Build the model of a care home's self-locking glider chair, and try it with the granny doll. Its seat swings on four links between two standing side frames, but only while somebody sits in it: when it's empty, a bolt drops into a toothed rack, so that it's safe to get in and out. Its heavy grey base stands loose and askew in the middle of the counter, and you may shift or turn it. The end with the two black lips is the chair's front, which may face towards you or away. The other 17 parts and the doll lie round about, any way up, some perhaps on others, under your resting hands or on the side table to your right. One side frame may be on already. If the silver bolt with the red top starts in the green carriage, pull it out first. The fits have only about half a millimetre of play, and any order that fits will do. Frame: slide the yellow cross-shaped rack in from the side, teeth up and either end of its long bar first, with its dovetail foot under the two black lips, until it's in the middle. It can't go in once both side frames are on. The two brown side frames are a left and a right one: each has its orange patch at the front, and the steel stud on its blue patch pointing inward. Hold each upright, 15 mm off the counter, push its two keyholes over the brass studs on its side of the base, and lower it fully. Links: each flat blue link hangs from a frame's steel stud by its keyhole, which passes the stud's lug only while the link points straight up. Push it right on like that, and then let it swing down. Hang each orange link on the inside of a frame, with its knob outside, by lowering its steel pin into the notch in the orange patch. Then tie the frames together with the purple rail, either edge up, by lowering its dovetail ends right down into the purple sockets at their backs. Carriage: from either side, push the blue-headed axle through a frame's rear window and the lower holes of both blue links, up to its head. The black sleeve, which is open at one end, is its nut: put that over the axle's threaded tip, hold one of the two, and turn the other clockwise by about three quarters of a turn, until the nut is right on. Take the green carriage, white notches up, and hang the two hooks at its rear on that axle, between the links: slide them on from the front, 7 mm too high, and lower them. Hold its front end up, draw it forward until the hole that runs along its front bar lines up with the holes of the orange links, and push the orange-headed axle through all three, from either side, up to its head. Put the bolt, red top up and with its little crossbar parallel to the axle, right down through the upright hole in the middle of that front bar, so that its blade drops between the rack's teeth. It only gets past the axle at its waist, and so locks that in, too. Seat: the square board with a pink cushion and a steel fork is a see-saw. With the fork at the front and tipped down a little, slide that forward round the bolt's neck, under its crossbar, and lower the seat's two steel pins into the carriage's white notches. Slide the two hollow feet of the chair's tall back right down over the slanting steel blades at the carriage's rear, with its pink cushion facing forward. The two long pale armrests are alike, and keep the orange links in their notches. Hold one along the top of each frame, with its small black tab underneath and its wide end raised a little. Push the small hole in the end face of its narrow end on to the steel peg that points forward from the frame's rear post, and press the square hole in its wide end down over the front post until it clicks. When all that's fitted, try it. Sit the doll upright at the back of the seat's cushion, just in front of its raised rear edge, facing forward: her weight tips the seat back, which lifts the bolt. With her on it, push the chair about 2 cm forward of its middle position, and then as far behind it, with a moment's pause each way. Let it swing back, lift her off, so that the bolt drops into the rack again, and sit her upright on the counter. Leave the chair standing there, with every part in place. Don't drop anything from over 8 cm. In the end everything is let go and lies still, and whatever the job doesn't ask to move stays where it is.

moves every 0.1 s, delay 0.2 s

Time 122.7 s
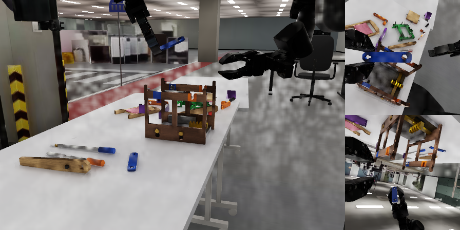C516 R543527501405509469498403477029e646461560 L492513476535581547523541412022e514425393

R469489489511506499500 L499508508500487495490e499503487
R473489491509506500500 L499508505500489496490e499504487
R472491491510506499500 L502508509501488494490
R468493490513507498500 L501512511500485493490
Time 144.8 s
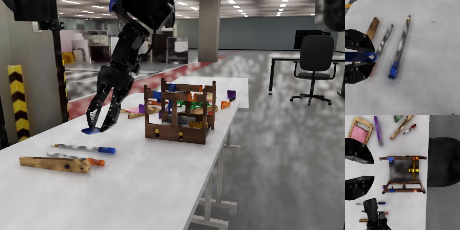C516 R499494499500598479467480408026e568439549 L452561431462590478592535484022e517447405

Re499488500 L480486509493506509490
R500500503 L485489511495506507490
L483486508495506507490
L477481510492508510490
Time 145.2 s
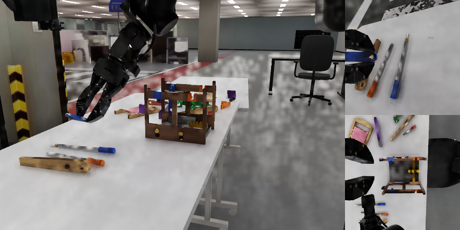C516 R499494500500598480467481408026e568436549 L444555435448581474585545471022e519451410

L484485511494506508490e504513503
Re499490499 L491490512496505505490
Re499489499 L484481517494509508490
R500500502 L488486512496507506490
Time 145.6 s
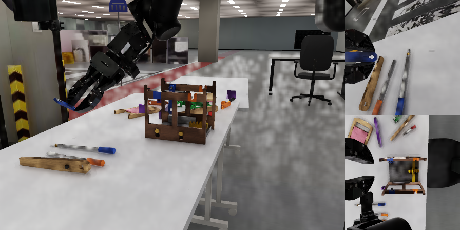C516 R499494500500598479467480408026e568436549 L436549439436572473575551458022e521454412

L491487513495507506490
L486479520493510508490e504511499
L492488515496507505490
L492487515496507505490
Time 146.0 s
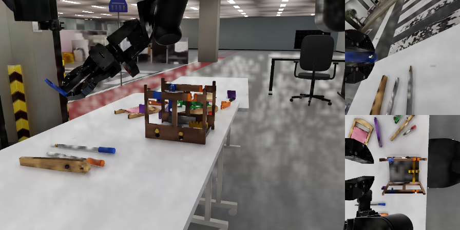C516 R499494500500598480467481408026e568434549 L429540446425561476562555444022e522457412

L489478520494511508490
L493485515496508505490
L494483519495509506490
Re499493499 L493477524494512508490
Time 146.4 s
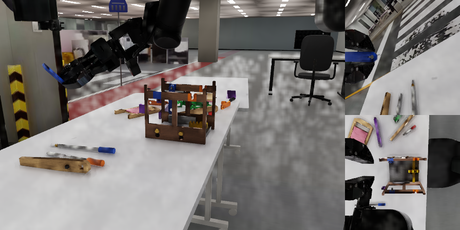C516 R499494500500598479467481408026e568434549 L426533453417553482550556433022e522459412

Re499493499 L496486517496509505490
R500500502 L497483519496510505490
L497477525495513507490
L498483519496510505490e496497492
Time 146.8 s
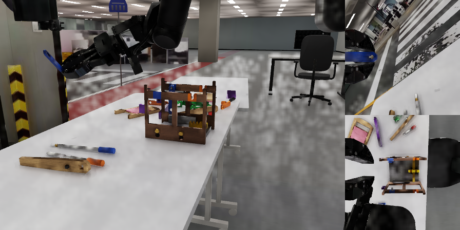C516 R499494500500598479467481408026e568432549 L424526461411544491534554423022e522457412

L500484518496510504490e495499489
L502484522496513505490
L503487519497510504490
L504486519497510504490
